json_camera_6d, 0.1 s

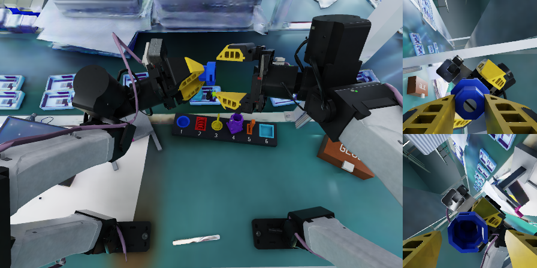R 41 -112 398, -90 -19 38, 1 88 47, 65. L -5 -118 403, 94 -35 0, -10 -28 -95, 27. Camera 590, 0 -41 -91
{"right": {"position": [0.041, -0.112, 0.398], "rotation": [0.426, -0.425, 0.799, 0.009, 0.885, 0.466], "gripper": 0.065}, "left": {"position": [-0.005, -0.118, 0.403], "rotation": [-0.331, -0.895, 0.300, -0.104, -0.281, -0.954], "gripper": 0.027}}

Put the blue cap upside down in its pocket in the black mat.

{"right": {"position": [0.031, -0.117, 0.396], "rotation": [0.420, -0.443, 0.792, 0.004, 0.874, 0.486], "gripper": 0.066}, "left": {"position": [-0.005, -0.118, 0.402], "rotation": [-0.330, -0.895, 0.300, -0.102, -0.282, -0.954], "gripper": 0.000}}
